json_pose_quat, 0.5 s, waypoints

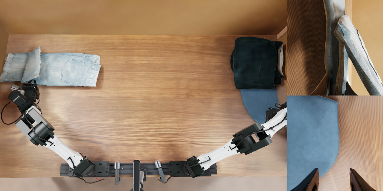R 232 -660 73, -1 -4 -100, -97 23 0, 35. L 457 571 53, 93 6 -37, 38 -6 92, 11. Camera -1 -3 1388, 27 -1 -96, 0 -100 1
{"right": {"position": [0.232, -0.660, 0.073], "rotation": [0.016, 0.620, -0.785, 0.013], "gripper": 0.035}, "left": {"position": [0.457, 0.571, 0.053], "rotation": [0.366, 0.592, 0.580, 0.423], "gripper": 0.011}}

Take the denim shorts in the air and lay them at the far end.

{"right": {"position": [0.231, -0.671, 0.056], "rotation": [0.029, 0.622, -0.782, 0.014]}, "left": {"position": [0.448, 0.598, 0.049], "rotation": [0.338, 0.573, 0.605, 0.438], "gripper": 0.000}}
